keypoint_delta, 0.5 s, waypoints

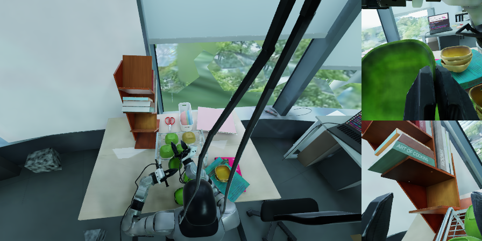R -29 697 466, -44 -21 87, 67 56 48, 69. L -35 802 357, 93 -10 36, 37 20 -91, 2. Camera 1021, -1 74 67, 100 1 0

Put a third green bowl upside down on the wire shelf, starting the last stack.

R598523463555385419472402474 L575395506442394544440410533
